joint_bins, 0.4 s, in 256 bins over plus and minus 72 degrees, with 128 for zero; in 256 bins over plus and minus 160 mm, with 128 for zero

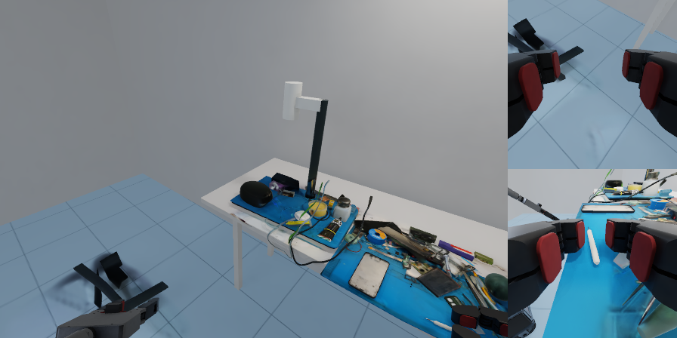R joints 127 -7 0 50 -161 -88 47, 477 -501 26, 60 76 -24, 79 -62 0, 44. L joints -82 -91 106 -96 22 43 -27, 708 413 -242, 74 0 -67, 0 -100 -1, 106. Torso joints 437. Base. Camera 128 0 614, 90 -1 -44, -1 -100 2

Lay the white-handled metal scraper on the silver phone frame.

129 130 129 131 127 131 128 64 128 128 128 128 128 128 128 255 128 128 128 128
